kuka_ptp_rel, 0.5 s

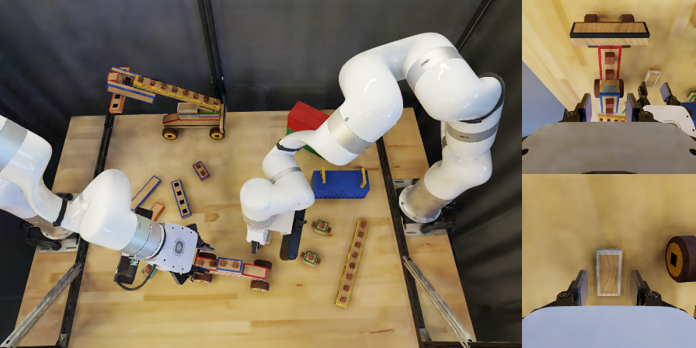R joints 168 -24 -158 57 -16 36 -144, -78 -53 41, 0 1 -100, -97 25 0, 49. L joints -21 -5 5 31 48 5 127, -169 83 157, -8 -54 -84, 98 -17 1, 44. Camera -350 -63 988, 44 0 -90, -4 -100 -2

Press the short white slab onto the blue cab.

R: PTP_REL {A1 0.16, A2 -0.32, A3 -0.26, A4 -0.12, A5 -0.36, A6 -0.58, A7 0.27}
R: GRIP(49.6)
L: PTP_REL {A1 -16.81, A2 -15.13, A3 6.97, A4 -4.98, A5 -31.91, A6 27.93, A7 24.21}
L: GRIP(45.2)
